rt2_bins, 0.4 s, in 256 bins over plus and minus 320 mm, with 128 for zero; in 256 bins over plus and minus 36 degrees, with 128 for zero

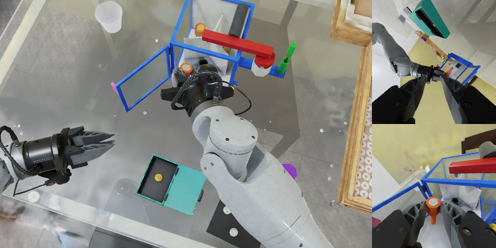R 474 71 140, 72 52 -45, 43 -85 -29, 26. L 285 180 121, 53 -85 -1, 67 43 -61, 29. Camera 123 -42 834, 32 10 -94, 30 -95 0

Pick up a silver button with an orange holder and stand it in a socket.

0 144 121 127 104 101 94 255 128 128 128 128 128 128 157
